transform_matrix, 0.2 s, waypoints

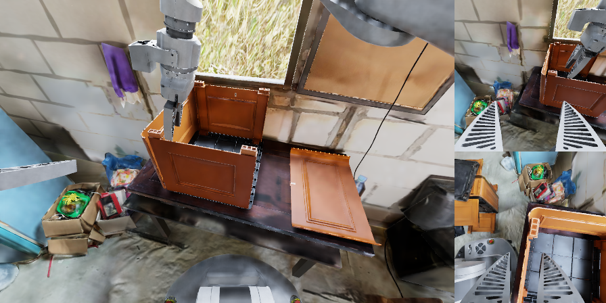R 473 175 327, 1 25 -97, 99 -12 -2, 58. L 250 340 420, 79 4 -62, 3 -100 -2, 119. Base. Camera 56 24 641, 72 0 -70, 0 -100 0
right matrix: 0.120 0.993 0.011 0.473 0.962 -0.119 0.246 0.175 0.245 -0.019 -0.969 0.327; gripper: 0.058
left matrix: 0.616 0.028 0.787 0.250 -0.001 -0.999 0.037 0.340 0.788 -0.024 -0.616 0.420; gripper: 0.119
base: 0.000 0.000 0.000

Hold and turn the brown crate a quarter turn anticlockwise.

right matrix: 0.163 0.986 0.018 0.468 0.972 -0.164 0.171 0.169 0.171 -0.011 -0.985 0.324; gripper: 0.056
left matrix: 0.616 0.029 0.787 0.250 -0.001 -0.999 0.037 0.341 0.787 -0.024 -0.616 0.420
base: 0.000 0.000 0.001
